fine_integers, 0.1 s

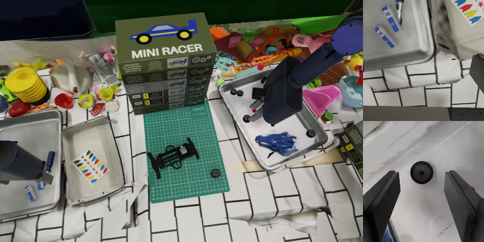R 614 -93 52, 6 24 -97, 97 -26 -1, 37. L 408 481 116, -1 0 -100, -1 -100 0, 90. Camera 293 147 623, 46 -3 -89, -2 -100 2
61393,-9267,5241,-23556,-18047,-2934,3662,40826,48094,11557,-31376,215,226,8956

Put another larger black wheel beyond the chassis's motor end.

61395,-8831,4053,-23498,-18109,-2925,3606,40843,48310,11652,-31375,216,215,8956
